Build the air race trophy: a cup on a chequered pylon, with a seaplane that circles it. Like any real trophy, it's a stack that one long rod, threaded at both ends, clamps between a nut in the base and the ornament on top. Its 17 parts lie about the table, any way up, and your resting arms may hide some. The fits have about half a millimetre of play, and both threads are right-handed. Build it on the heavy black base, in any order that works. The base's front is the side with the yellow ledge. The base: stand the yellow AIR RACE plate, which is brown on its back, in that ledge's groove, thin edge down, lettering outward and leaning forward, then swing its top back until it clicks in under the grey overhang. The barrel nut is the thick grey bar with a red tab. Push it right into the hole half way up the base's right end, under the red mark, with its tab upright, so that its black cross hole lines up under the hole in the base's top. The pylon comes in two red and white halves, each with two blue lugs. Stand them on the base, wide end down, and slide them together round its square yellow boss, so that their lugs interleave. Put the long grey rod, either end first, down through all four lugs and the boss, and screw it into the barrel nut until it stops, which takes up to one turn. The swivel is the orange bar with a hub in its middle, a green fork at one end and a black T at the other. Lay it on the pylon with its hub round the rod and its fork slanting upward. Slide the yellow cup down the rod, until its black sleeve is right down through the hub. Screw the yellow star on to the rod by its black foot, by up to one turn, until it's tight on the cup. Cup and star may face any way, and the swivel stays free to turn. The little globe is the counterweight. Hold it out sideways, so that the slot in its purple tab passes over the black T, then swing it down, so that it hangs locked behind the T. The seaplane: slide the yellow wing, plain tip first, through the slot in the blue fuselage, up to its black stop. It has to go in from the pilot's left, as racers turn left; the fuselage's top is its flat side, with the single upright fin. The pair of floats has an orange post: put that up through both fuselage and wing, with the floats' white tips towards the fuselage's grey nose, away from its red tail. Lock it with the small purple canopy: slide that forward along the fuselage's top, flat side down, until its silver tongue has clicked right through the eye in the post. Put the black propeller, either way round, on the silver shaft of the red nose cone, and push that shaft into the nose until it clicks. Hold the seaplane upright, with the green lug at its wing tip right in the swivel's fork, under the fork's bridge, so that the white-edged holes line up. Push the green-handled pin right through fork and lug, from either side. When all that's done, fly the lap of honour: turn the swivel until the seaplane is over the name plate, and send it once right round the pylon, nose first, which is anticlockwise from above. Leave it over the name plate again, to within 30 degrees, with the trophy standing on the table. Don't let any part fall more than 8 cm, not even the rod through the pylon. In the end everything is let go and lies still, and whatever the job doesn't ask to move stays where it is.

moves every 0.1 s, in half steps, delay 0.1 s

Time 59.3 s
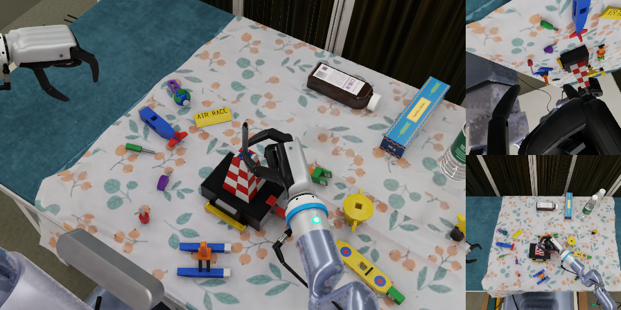C555 R507667370409475534536496593009e530642251 L432665405554567448581475552054e363582366

R499504498
R499506498
R501504497
R501504497
R500504500
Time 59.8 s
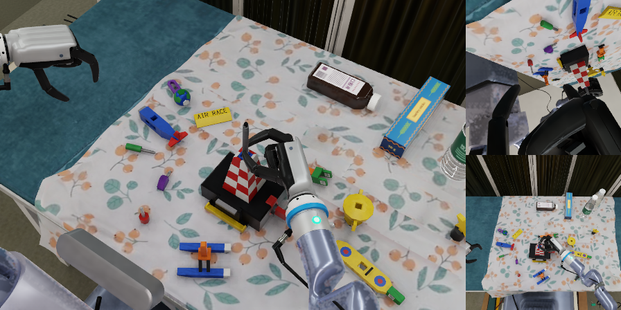C555 R507667370409475534536496593009e530641251 L432665405554567448581475552054e363582366

R500504500
hold
hold
R500500500
hold
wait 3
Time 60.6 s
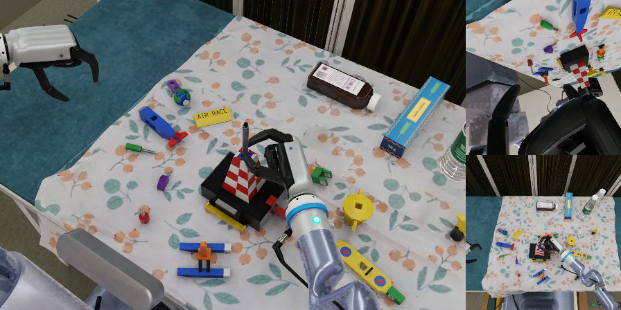C555 R507667370409476534536496593009e528643250 L432665405554567448581475552054e363582366

R500500500500516500496
R500502500500532500496
R503502501499540503496
R507502500499534503496
R506500501498526508496
R507500503499534510496
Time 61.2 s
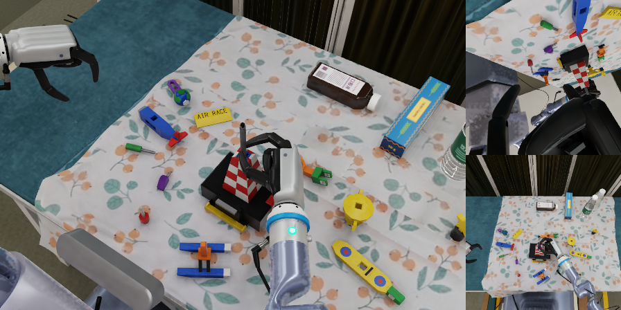C555 R506667370418479553556493583009e517648244 L432665405554567448581475552054e363582366

R506500501499544510496
R508504502498558511496
R514510503494568513496e532492563
R521522503489578512496e547484613
R527566494476580511496e548468677
